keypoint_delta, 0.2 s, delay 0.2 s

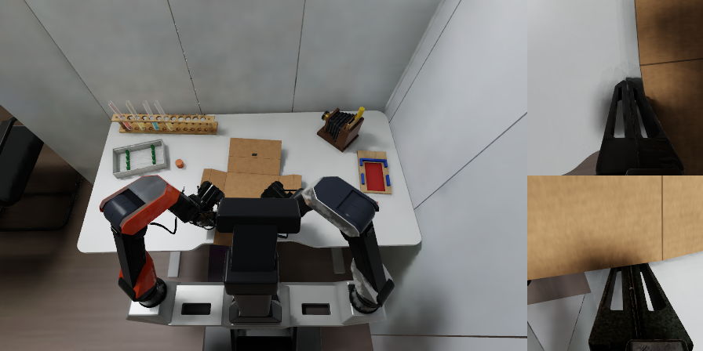R 31 959 321, -25 97 5, 18 0 98, 0. L -182 965 340, 15 97 20, 98 -12 -17, 0. Camera 986, -1 88 48, 100 1 0

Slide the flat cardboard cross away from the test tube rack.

R501499498500500497500500497 L502498502503497507503498507
